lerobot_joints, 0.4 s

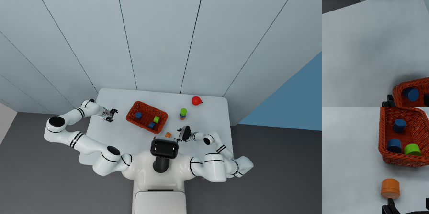R joints 6 87 -122 -109 56 49 -42, 275 -115 127, 28 52 -80, 94 -32 12, 61. L joints -41 -33 -30 -98 -109 39 98, 350 352 234, 27 -13 -95, 85 -42 30, 61. Camera -123 7 1336, 46 1 -89, 6 -100 2
{"right_j1.pos": 6.3, "right_j2.pos": 87.2, "right_j3.pos": -122.3, "right_j4.pos": -109.2, "right_j5.pos": 56.0, "right_j6.pos": 49.4, "right_j7.pos": -41.8, "right_grip.pos": 99, "left_j1.pos": -40.6, "left_j2.pos": -32.6, "left_j3.pos": -29.7, "left_j4.pos": -97.6, "left_j5.pos": -109.0, "left_j6.pos": 38.6, "left_j7.pos": 98.5, "left_grip.pos": 98}

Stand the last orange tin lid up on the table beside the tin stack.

{"right_j1.pos": 2.4, "right_j2.pos": 88.3, "right_j3.pos": -121.3, "right_j4.pos": -106.5, "right_j5.pos": 62.4, "right_j6.pos": 46.1, "right_j7.pos": -41.7, "right_grip.pos": 100, "left_j1.pos": -39.1, "left_j2.pos": -32.7, "left_j3.pos": -30.5, "left_j4.pos": -95.4, "left_j5.pos": -111.4, "left_j6.pos": 39.5, "left_j7.pos": 101.7, "left_grip.pos": 100}
